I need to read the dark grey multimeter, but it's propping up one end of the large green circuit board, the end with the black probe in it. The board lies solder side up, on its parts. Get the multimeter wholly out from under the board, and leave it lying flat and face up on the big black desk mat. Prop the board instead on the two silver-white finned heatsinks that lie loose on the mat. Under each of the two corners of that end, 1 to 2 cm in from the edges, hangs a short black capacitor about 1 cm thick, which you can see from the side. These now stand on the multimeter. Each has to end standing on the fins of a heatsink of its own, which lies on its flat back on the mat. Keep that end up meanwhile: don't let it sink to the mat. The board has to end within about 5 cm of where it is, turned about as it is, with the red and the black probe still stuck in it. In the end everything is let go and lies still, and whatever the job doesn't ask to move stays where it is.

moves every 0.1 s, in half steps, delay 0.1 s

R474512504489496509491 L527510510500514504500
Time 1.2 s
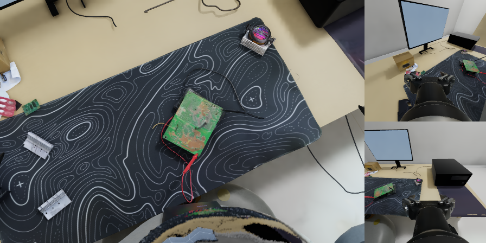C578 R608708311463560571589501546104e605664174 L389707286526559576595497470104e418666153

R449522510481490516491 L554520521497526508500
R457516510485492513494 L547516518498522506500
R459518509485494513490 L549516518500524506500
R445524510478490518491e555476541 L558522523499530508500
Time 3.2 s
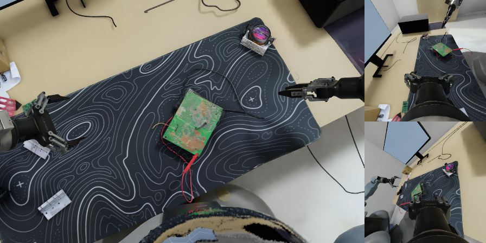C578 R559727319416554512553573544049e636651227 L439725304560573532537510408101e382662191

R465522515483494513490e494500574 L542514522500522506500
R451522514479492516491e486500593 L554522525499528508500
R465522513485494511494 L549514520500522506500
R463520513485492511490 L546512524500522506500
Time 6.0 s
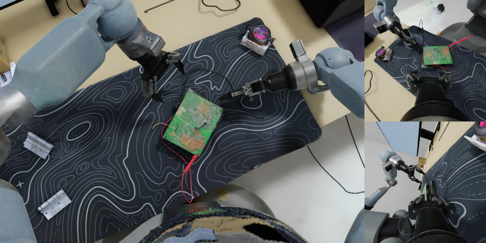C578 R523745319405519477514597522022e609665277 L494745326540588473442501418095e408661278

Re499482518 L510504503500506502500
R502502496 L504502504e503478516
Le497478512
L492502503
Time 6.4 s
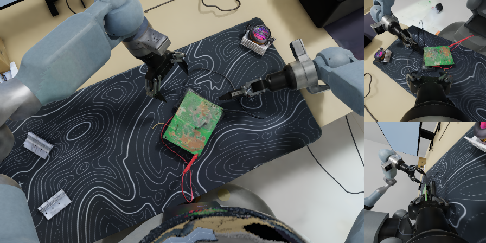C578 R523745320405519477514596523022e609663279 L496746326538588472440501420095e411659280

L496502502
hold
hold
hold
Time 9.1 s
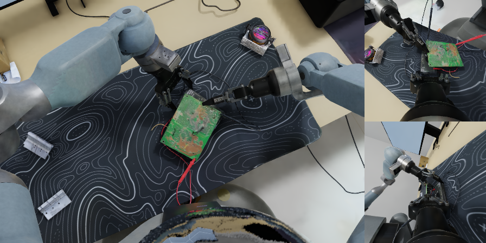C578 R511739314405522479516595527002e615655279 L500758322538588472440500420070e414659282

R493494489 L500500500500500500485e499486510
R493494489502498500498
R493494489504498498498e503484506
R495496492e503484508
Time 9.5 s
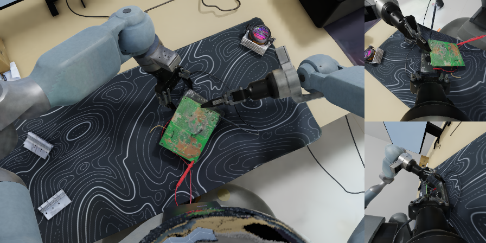C578 R509738312405524480517594529002e617654278 L500758322537588472440500420070e413658283

R497498494
hold
hold
hold
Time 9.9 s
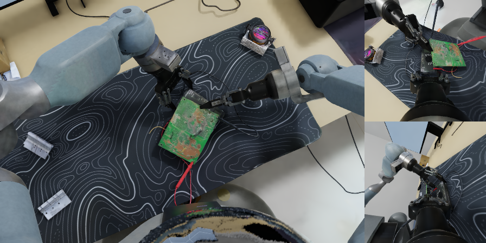C578 R509737312405524479517594530002e617652279 L500758322538588472440500420070e413657283

hold
L487496517500490500490
L475492536500480500490
L468494546500470500490
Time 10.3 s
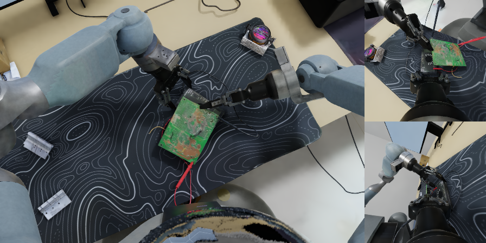C578 R509737312405524479517594530002e617652279 L499757323539588474444500417070e412657282

L472494544500466500490
L473498538500464500490
L477498534500464500490
L477498532500464498490
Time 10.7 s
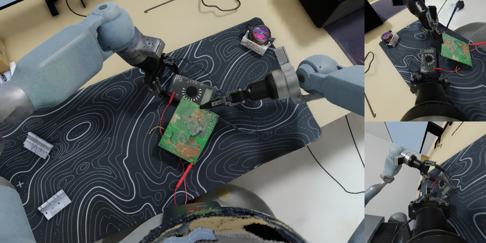C578 R509737312405524479517594530002e617652279 L492757332543589484466500406070e407657279

L481498531500468498490
L487500517498480500490
L493498515500484498490
L490498519500482498490e492516481
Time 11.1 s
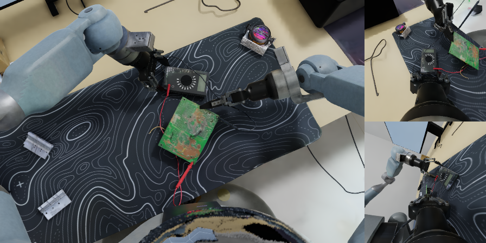C578 R509737312405524479517594530002e617652279 L489757338546589493485500401070e403658276

L487500515500482500490e492516481
L493498511500484500490
L497498508500490500490
L497498508
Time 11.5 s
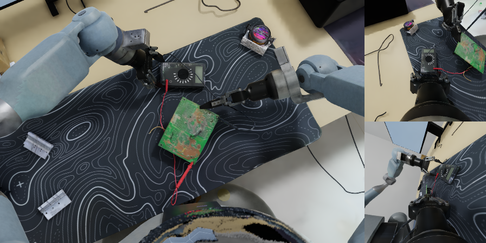C578 R509737312405524479517594530002e617652279 L486757341546589498496500400070e402660273

L495500508
L495500510
L495500512500496498490
L497500512
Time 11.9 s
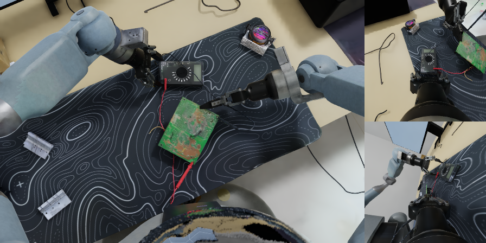C578 R509737312405524479517594530002e617652279 L485757342546589499498500400070e402660273

L497500508500498500518
L500500504500500500518
L502498502500500500515
L500498500500500500505
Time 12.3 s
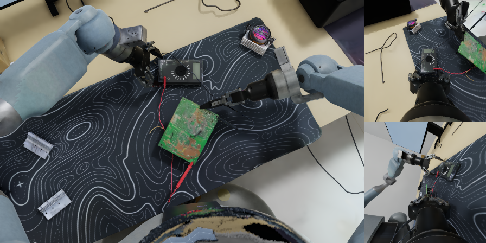C578 R509737312405524479517594530002e617652279 L485758343547589499499500400085e402660273

hold
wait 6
L482466501
L464434501
L446430500502502500500
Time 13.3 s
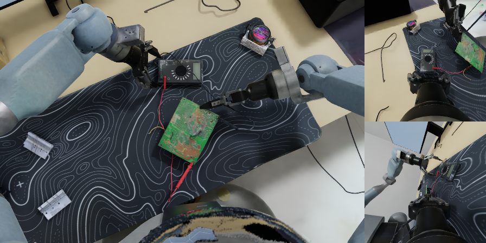C578 R509737312405524479517594530002e617652279 L482753342546589499498499400087e400659272

L439446487502506500500
L436474473500510502493
L440492471502512502493
L441502465502512502494e471498463
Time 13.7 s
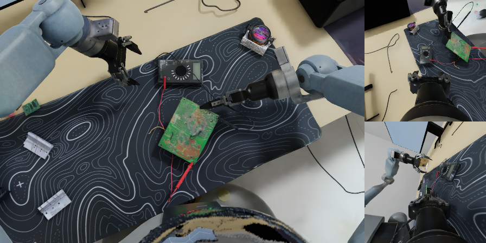C578 R509737312405524479517594530002e617652279 L471744340546589498495500400086e391652268

L462504477500506502500e482504474
L466504477500506500494
L452502470500510500494
L431506464500510504500
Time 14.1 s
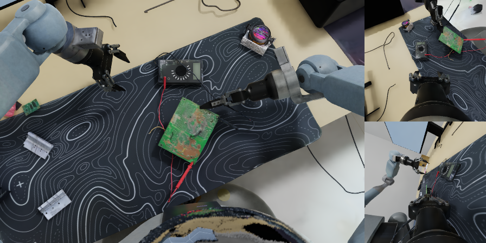C578 R509737312405524479517594530002e617652279 L462744335544589496488501401079e387651263

L460506477500508502500
L464504477500508502495
L448504470500510502495
L431506464500510504500
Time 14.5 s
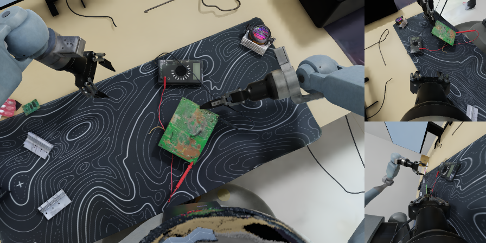C578 R509737312405524479517594530002e617652279 L449744329542590493481501402073e382648257

L460504477500506502500
L464504475500506502494
L450504468500512502494
L433508462500512504500
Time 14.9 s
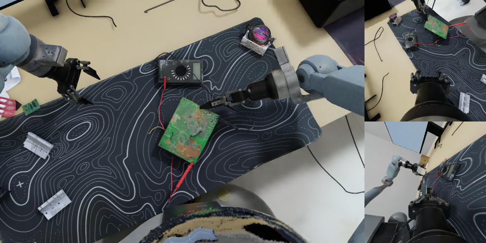C578 R509737312405524479517594530002e617652279 L439744324540591491475502403068e378645252

L460506479
L460506477500506502494
L448504470500510502494
L431506462500510504500
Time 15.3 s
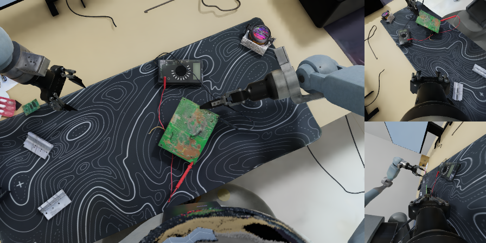C578 R509737312405524479517594530002e617652279 L429745319538592489469502405062e375643248

L460506477500506502500
L460506475498506502494
L446506467500510502494
L429506464500510504500
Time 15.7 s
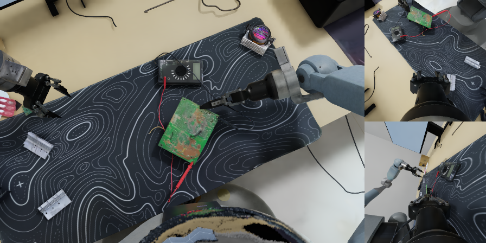C578 R509737312405524479517594530002e617652279 L419745314536592487463502407057e372640243

L458506476
L460506479500506502494
L446506469500510502494
L435506464500508502500
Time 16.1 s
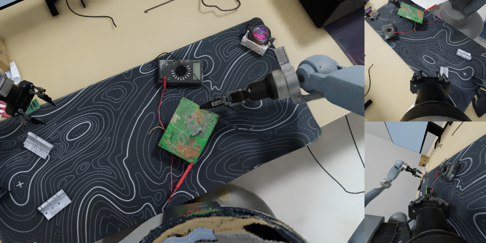C578 R509737312405524479517594530002e617652279 L410745310534593486458502409053e371638240

L458504476
L466504479498504502494
L467504481500506502495
L465506481500506502500
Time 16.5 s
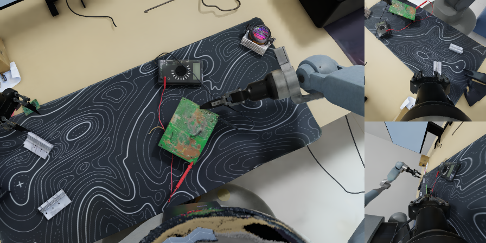C578 R509737312405524479517594530002e617652279 L400745305532593484453501412048e369636236

L473504484
L481504486498502502500
L483504489
L487504489500504500500
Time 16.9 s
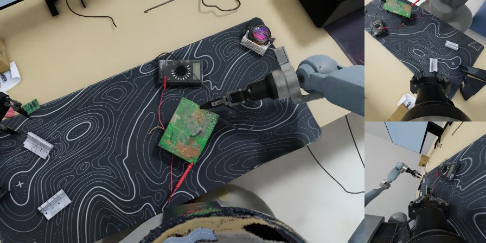C578 R509737312405524479517594530002e617652279 L394746302530594483451500413045e368635234

L485504491
L487504491
L489504491
L489504491500502502500e498488502
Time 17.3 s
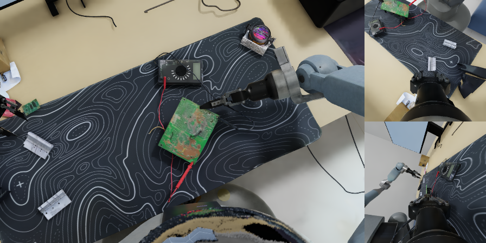C578 R509737312405524479517594530002e617652279 L392746301530594483449501414045e368634233

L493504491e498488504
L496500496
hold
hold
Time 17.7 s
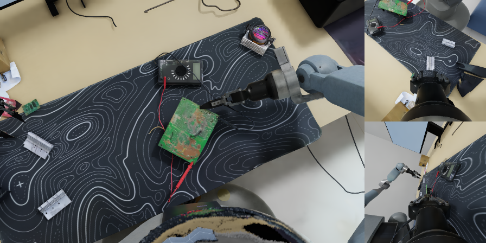C578 R509737312405524479517594530002e617652279 L391746300529594483449500414045e368633233

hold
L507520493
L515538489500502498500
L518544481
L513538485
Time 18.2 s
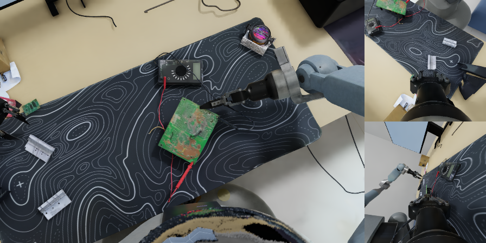C578 R509737312405524479517594530002e617652279 L393750299529594483448501414045e368634234

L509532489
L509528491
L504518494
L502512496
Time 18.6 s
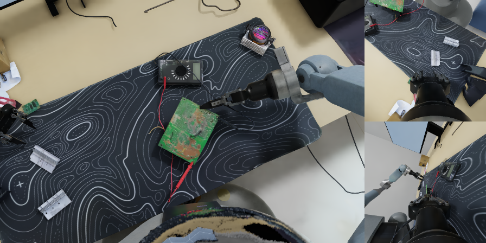C578 R509737312405524479517594530002e617652279 L394756297530594483448501415045e369636235

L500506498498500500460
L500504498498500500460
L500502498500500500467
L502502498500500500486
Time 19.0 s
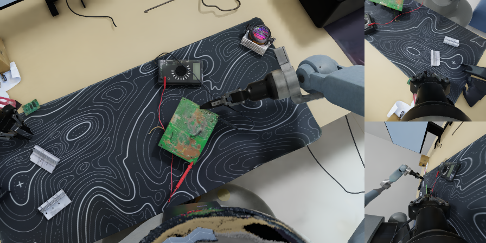C578 R509737312405524479517594530002e617652279 L394757297530594482448500415007e369636235

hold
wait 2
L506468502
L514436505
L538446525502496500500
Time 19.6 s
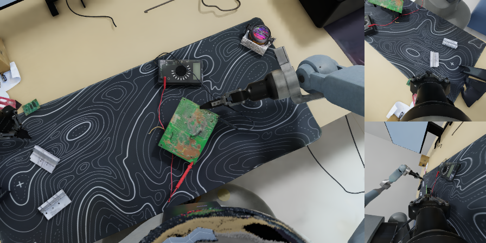C578 R509737312405524479517594530002e617652279 L395753296529594481448499415000e369636235

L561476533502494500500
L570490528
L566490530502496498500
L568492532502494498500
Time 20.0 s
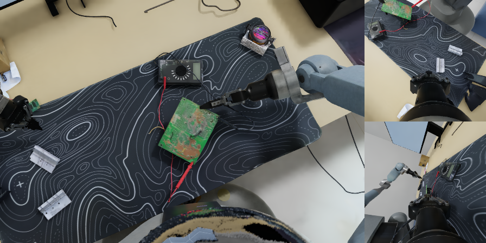C578 R509737312405524479517594530002e617652279 L406748301529594483451499413000e369635236

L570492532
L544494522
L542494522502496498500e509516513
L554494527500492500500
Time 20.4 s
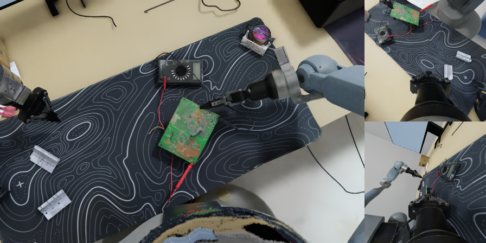C578 R509737312405524479517594530002e617652279 L417748306530594484454500411000e371638241

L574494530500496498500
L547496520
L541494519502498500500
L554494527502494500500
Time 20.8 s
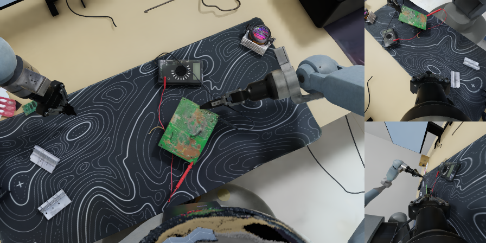C578 R509737312405524479517594530002e617652279 L427747310531594485457499410000e373641246

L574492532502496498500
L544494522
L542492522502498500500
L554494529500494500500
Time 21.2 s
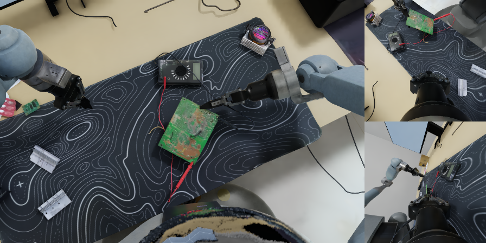C578 R509737312405524479517594530002e617652279 L438747315531594486460500408000e376644251

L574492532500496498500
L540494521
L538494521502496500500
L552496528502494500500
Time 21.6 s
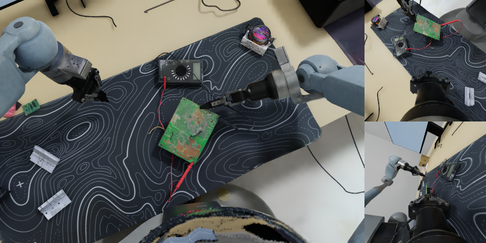C578 R509737312405524479517594530002e617652279 L449746319532594487463499407000e381646257

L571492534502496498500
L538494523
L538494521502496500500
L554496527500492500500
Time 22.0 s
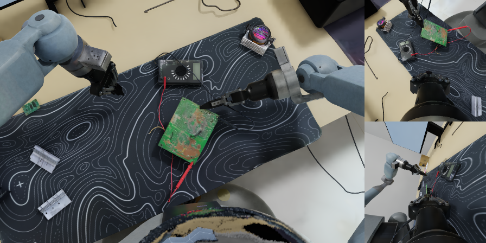C578 R509737312405524479517594530002e617652279 L459746323532594488465500406000e385649263

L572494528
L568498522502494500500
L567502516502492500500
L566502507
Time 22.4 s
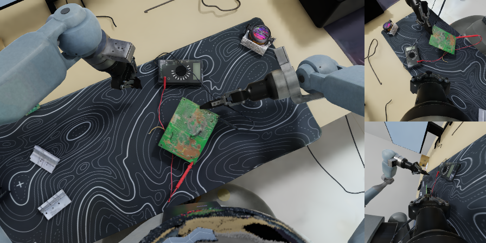C578 R509737312405524479517594530002e617652279 L473746327533594490470500405000e392652269

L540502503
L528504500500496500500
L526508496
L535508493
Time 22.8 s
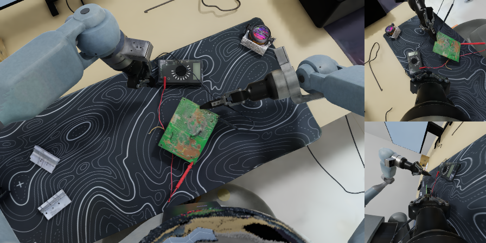C578 R509737312405524479517594530002e617652279 L481746328533594490472500404000e396654272

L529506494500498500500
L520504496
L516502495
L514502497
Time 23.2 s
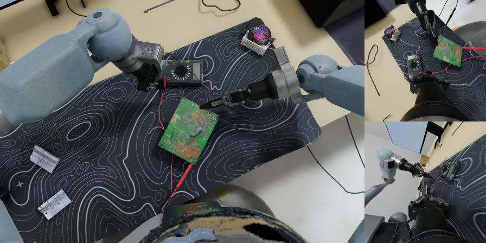C578 R509737312405524479517594530002e617652279 L487747326533594491474500404000e398656273

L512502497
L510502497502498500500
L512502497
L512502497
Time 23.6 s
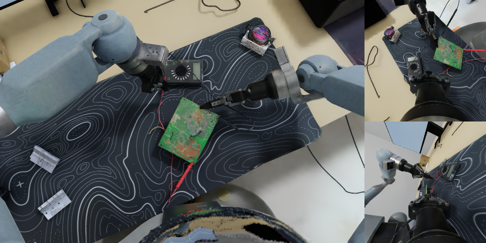C578 R509737312405524479517594530002e617652279 L489748326533594491474500403000e399657273

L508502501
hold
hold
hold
